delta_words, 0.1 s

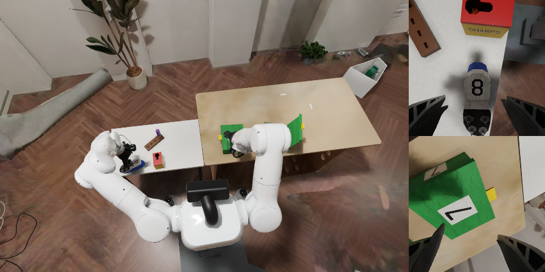R 143 1142 613, -7 83 56, -91 -28 31, 64. L -459 1204 502, 15 99 4, 28 0 -96, 69. Camera 1316, -2 88 48, 100 2 0

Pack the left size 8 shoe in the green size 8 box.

R left 10 up 1 near 2 tipaway 1 ccw 2 open 1 L right 0 tipaway 0 open 1
